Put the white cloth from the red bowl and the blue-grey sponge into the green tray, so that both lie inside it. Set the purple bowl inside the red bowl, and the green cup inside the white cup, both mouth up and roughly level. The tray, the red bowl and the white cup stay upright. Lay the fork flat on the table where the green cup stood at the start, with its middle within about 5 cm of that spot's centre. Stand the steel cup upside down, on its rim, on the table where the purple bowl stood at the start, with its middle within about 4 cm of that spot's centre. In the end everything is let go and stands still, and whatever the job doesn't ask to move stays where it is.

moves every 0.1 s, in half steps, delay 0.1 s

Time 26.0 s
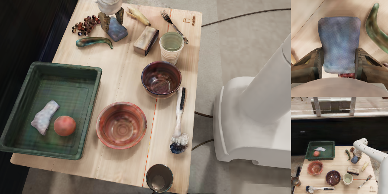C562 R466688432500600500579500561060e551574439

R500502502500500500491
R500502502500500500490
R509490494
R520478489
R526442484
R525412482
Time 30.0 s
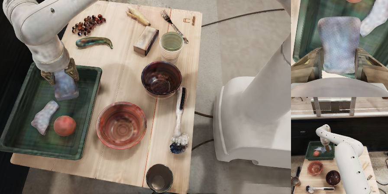C562 R435672351499600499597501523060e517572387

R506584501
R502554502
R502540502
R500518500500502500521
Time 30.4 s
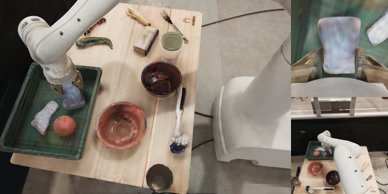C562 R436685351500600500597500523060e515579387

R500508500500500500521
R498500500500500502513
hold
hold
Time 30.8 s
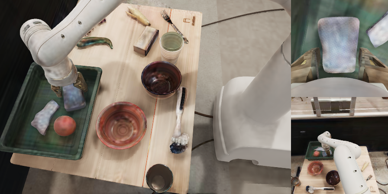C562 R436686351500600500597500523079e515579387

hold
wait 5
R500484500
R500466500
R500426500
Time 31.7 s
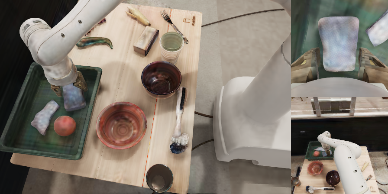C562 R436682351499600500597501523079e516577387

R500396498
R529388505500508498495
R559398511499516496495
R595436523499524492488
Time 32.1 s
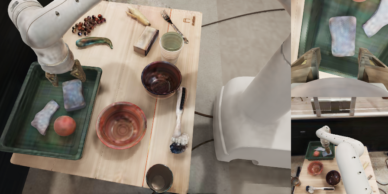C562 R443663351502600500599498517075e521566391

R614468530499530492490
R626494536498532490485
R626502536498532490490
R626508536500532490486
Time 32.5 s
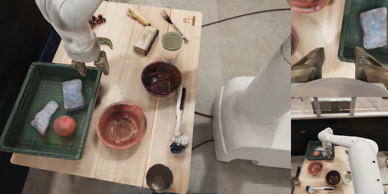C562 R467661357509600498599491494057e533555403

R625510534500532490490
R619510533498530490486
R613508532499528492490
R581506525499520494492
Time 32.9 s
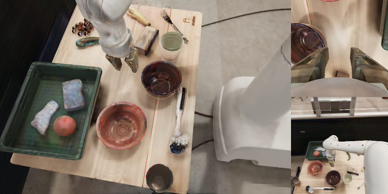C562 R492664362515599495595484471040e543549413

R552502518499512496500
R524500508500506498500
R509500503
hold
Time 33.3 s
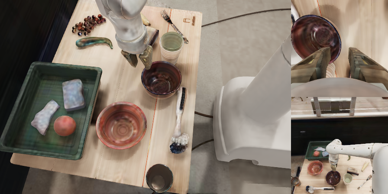C562 R499664364516599494593483467037e548547417

hold
R504514497
R506528497
R510544498
R512552498
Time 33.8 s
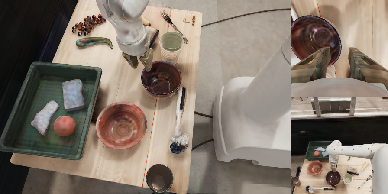C562 R499669364516599494593483466037e547548418

R510544498
R508532499
R504516499502500498463
R502508500502500498463
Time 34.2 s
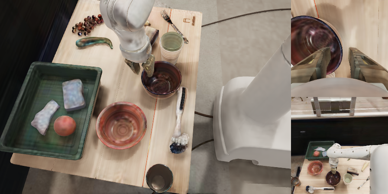C562 R501675363516599494593483466022e545551418

R500504500500500500478
R498502500500500500493
R500502502500500500494
R500502502500500500494
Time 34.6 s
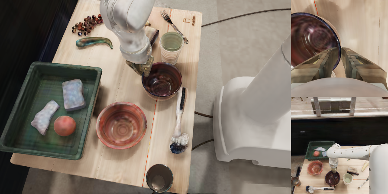C562 R501675363516598494593483466007e545551417

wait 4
R500486498
R497468496
R489432482500506500494
R480406467500512500494
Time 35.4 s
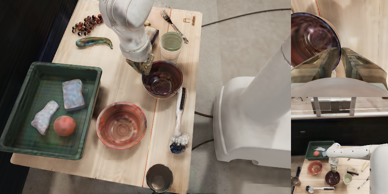C562 R501670363517598495592482464007e546549416

R457406436498532502494
R439416415498548502494
R427442403500558502494
R420462396500566502494
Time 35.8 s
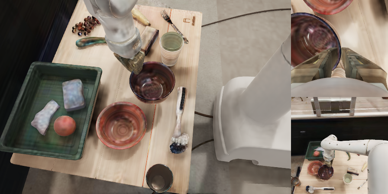C562 R487653347513599489570483431007e543545408

R426486397500564500494
R431502404500558500494
R459520438500534500494
R482532466498512500494
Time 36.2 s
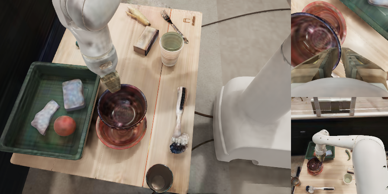C562 R476653332508599485543483411007e536547400

R494522491
R499508496
hold
hold
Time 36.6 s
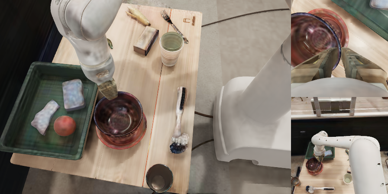C562 R476656331508598484542483411007e534549398

hold
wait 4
R500518500
R500536500
R502554502
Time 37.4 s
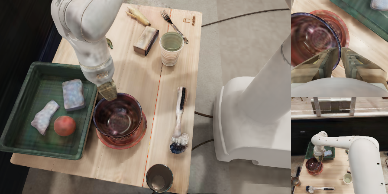C562 R475659331507598484542483411007e533550398

R502562502
R504552501
R504538501
R502518502502500500526
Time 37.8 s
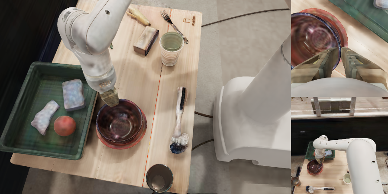C562 R475668331507598484542483411007e530554397

R502508502502500500526
R502502500500500500518
hold
hold
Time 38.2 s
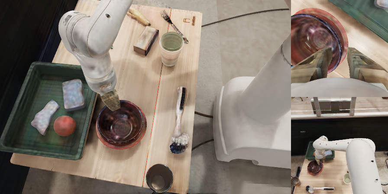C562 R475669330507599485541483411031e530554397

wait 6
R498480502
R497460505
R500416500492496503500
R507384493483494507500
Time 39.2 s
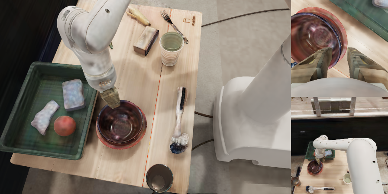C562 R476662331508598483543481412031e533552401

R530412463456486517500
R556460432435478525500
R575496429432476528505
R577510426432474532505
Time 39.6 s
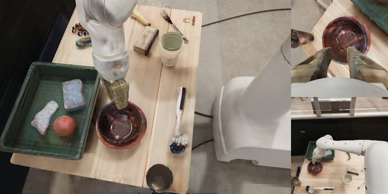C562 R487650314496580441565457437034e545555417

R579518426439472538518
R579520424447472545516
R578520422457474556530
R576520420461476561523
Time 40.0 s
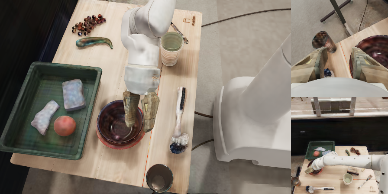C562 R502653297485550415590472468065e547571429

R574524419468474562532e469594509
R569530416469476560522
R546538434481484534512
R525550453497492509500
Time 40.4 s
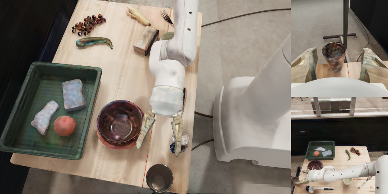C562 R512657284483529406598499482092e541581428

R504530475e459480450
R506510487e485494480
hold
hold
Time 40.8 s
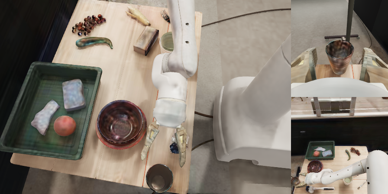C562 R512660281484529406599500483093e535581421

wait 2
R496514490e488512492
R495524481e476516478
R496548464
R494564450
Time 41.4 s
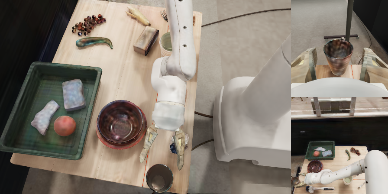C562 R511665278483529406598501482093e531583417

R498562452
R501550459
R501536471
R503526479
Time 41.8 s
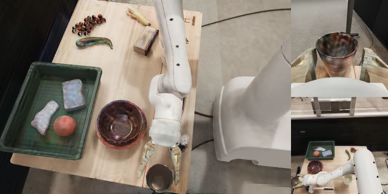C562 R510674270484529406599500483093e524589408

R500514490500500498462
R501508496500500498462
R502504500500500500476
R502502500500500500482
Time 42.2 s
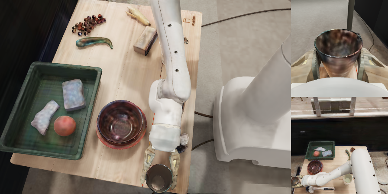C562 R510676269484529406599500483074e522591406

R502502500500498500482
R502502500500498500482
Re497498496
Re497494494
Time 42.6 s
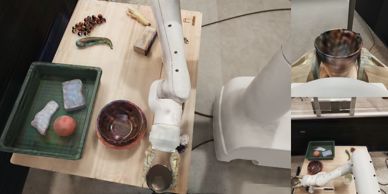C562 R510676269484528405599499483074e522591406

hold
hold
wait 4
R500484502
R500466500
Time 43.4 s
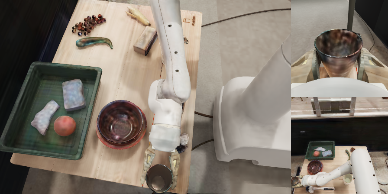C562 R510675269485529406599499484074e524586407

R500424510502502488490
R502392522504504475490
R502404548507506456490
R505432568512508437490
